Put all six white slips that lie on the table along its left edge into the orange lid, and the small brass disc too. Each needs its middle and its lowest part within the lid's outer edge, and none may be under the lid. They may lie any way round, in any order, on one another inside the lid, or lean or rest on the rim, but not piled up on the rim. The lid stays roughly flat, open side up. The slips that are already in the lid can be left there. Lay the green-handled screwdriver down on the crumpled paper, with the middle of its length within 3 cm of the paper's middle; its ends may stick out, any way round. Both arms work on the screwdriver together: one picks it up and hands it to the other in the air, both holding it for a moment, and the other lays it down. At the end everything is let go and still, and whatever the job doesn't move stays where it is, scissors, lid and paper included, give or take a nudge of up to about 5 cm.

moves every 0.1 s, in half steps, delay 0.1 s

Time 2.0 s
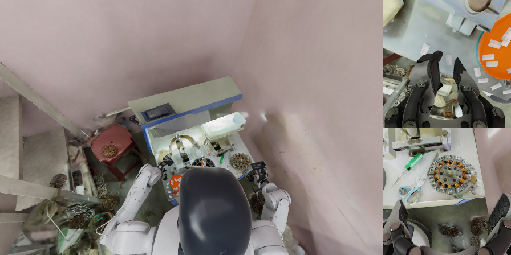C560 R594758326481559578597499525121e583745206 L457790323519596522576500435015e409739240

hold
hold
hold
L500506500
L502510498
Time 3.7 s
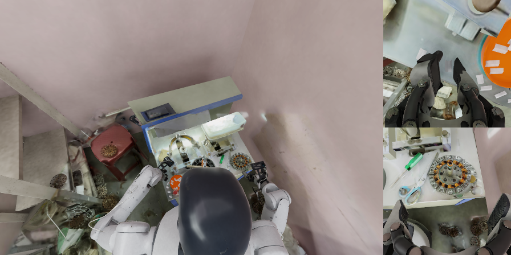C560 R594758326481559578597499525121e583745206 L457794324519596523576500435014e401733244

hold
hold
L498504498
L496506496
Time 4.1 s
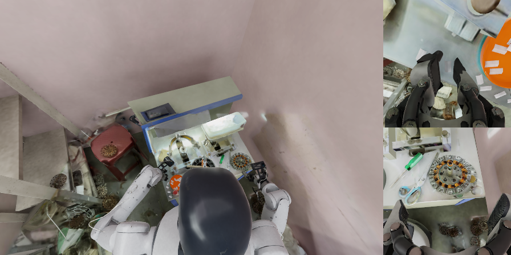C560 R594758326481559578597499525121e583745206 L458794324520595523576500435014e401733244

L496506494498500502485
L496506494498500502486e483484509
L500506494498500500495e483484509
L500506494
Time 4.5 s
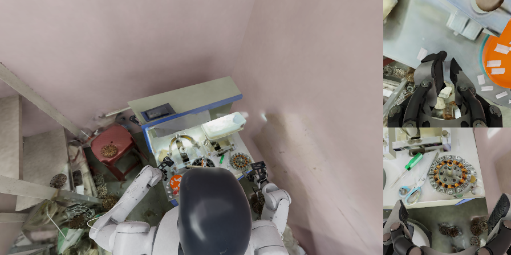C560 R594758326481559578597499525121e583745206 L457794324519595523576500435004e399731245

L500504494
L500504494
L500506496
L500506496
L500504494
L500504494
L500478496500498500496
L500452496502496498496
L521454492507492493496
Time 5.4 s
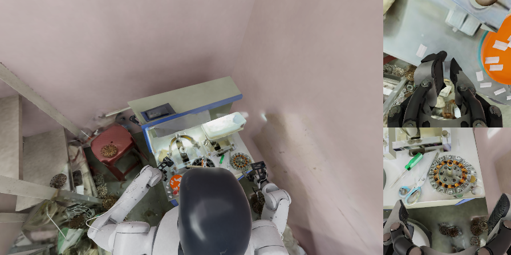C560 R594758326481559578597499525121e583745206 L457790323519595523577500436004e398730245

L541472481509490493496e489492489
L569492460509490493496e503504486
L585500453509492493496
L581512453505496492496
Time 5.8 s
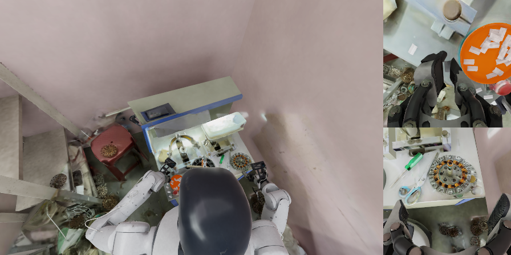C560 R594758326481559578597499525121e583745206 L466787319520593531582502443004e398730243

L561518465504496494496
L532520479
L515518489
L500510498e493494509
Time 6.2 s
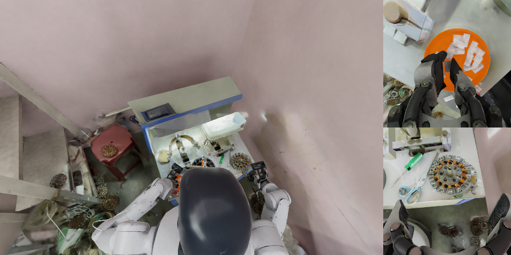C560 R594758326481559578597499525121e583745206 L476791313522591534584500445004e402734240

L500504498e493494509
hold
hold
hold
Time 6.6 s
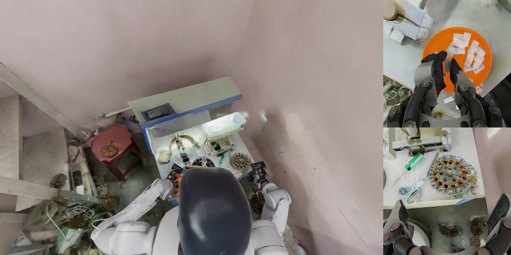C560 R594758326481559578597499525121e583745206 L476791313522591534584500445004e401733240

L502498502500502500514
L502498502500502500506
L498486494496498502500
L495474488490496505500
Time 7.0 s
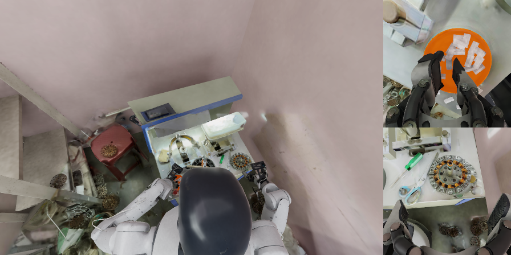C560 R594758326481559578597499525121e583745206 L475791312521592532584500446010e401733241

L494472470485496507515
L486480453481494512516e486486531
L481490433477492514509e478478532
L474494424473494516500
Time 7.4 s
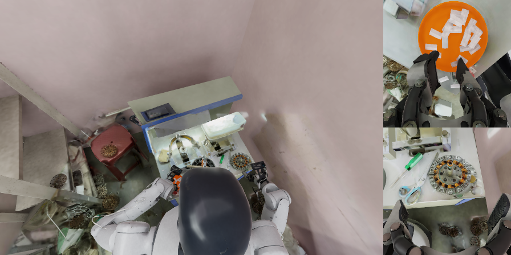C560 R594758326481559578597499525121e583745206 L472787304513597521587499450024e400731246

L478502428475494514500
L475506444479496516500
L485516463483498511500e487462559
L489526487489500509500e501484536
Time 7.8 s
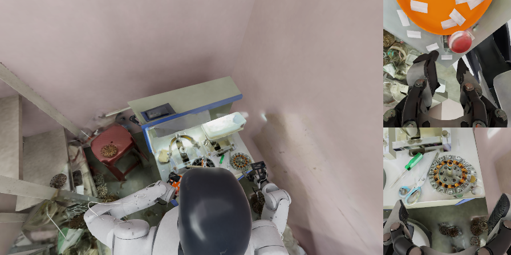C560 R594758326481559578597499525121e583745206 L468789290503600503590499456024e393722257

L494518496494500504500
L500504500
hold
hold
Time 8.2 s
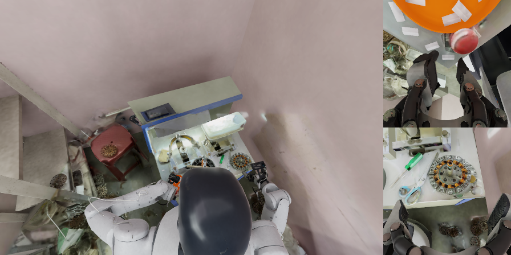C560 R594758326481559578597499525121e583745206 L467792289500600500590500456024e394720261

L502506500
L502510500
L500512498
L502512498e499490516
L502512498e500488520
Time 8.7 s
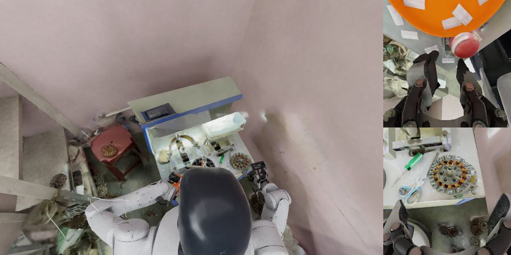C560 R594758326481559578597499525121e583745206 L468793289501600500590499456024e394720261

L496510504
L498508502500500502475
L498508502502500502475
L498504498500500502487
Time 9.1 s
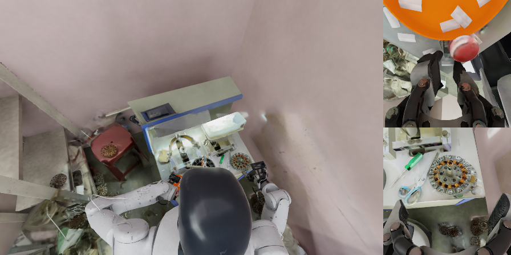C560 R594758326481559578597499525121e583745206 L468794289500600500590500456014e394719264

L498502498500500500487e499492510
L498502498500500500487e499492508
hold
hold
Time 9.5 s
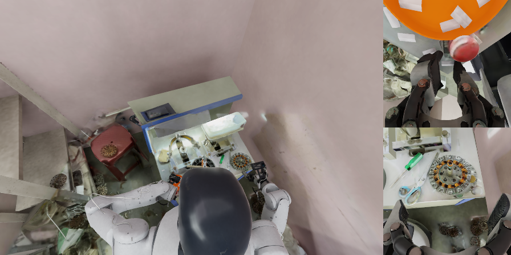C560 R594758326481559578597499525121e583745206 L468794289500600500590500456014e393718265

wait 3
L498476498
L498448498
L514452523502498500490
L525472542
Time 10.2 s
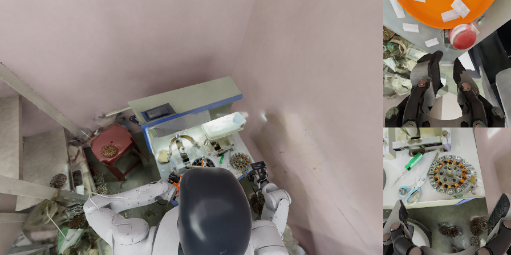C560 R594758326481559578597499525121e583745206 L468788289499600499590500456014e394716268

L539490567502496498490e535496561
L547500583e548496570
L538510575502498502490
L531520556
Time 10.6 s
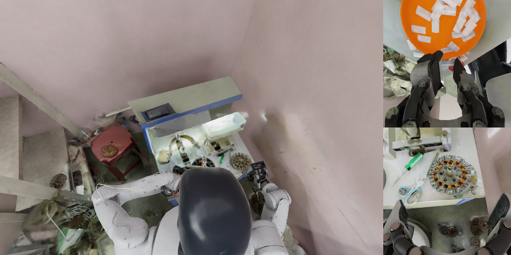C560 R594758326481559578597499525121e583745206 L475787302500600500591500458014e400716277

L516522525
L505518508e505488516
L500510498e497484512
L496502502
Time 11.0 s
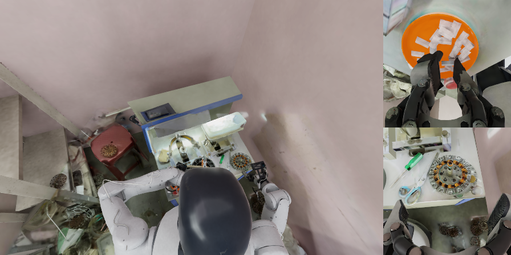C560 R594758326481559578597499525121e583745206 L479791306500600499591500458014e404717281

hold
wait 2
L500500502500498500514
L500498500500498500507
L492484501
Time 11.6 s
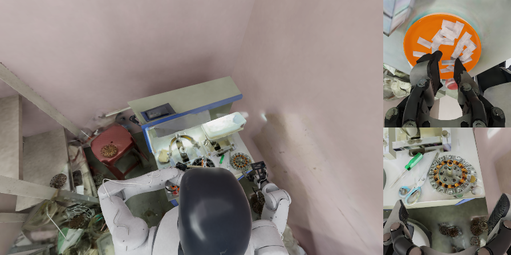C560 R594758326481559578597499525121e583745206 L478791307499600500591500459022e403715282

L484470499e481464510
L460474501502498500494e462454497
L436484503502496500494
L426498500
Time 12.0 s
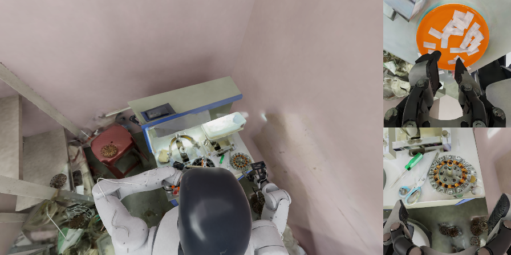C560 R594758326481559578597499525121e583745206 L473787307500600500592500460017e399710281

L428508500500496500500
L450520496
L471528494500496502500
L488520495
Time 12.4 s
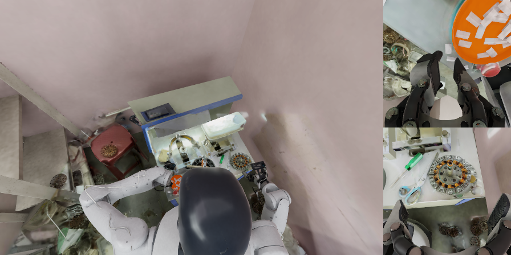C560 R594758326481559578597499525121e583745206 L461789307500600501592500462015e391706274

L494508496e498492504
Le498492506
hold
hold
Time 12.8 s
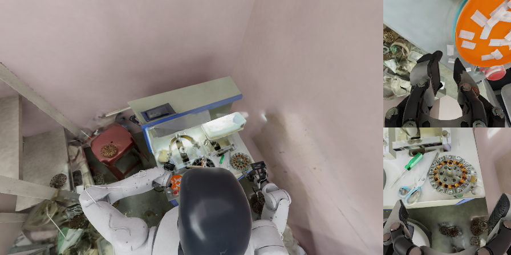C560 R594758326481559578597499525121e583745206 L460791307500600500593500462015e391706274

hold
hold
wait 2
L504506502
L508510505
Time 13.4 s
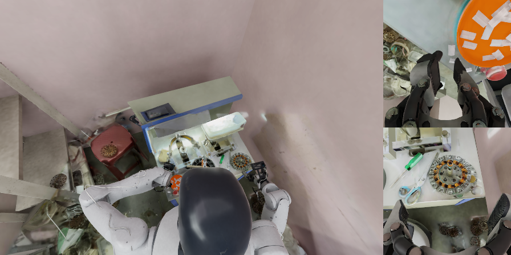C560 R594758326481559578597499525121e583745206 L460791307499600500593501463015e391706274

L508508503
L506506504
L508506503
L510508505
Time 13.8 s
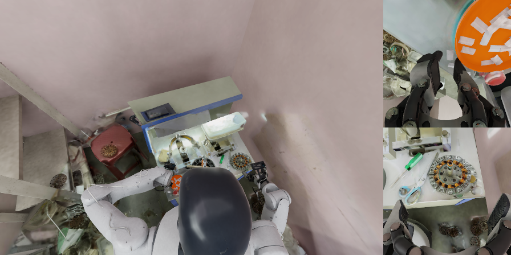C560 R594758326481559578597499525121e583745206 L461792308499600500593501463015e392707275

L506506504
L502506500
L502510500e500494506
L502508500e501492508
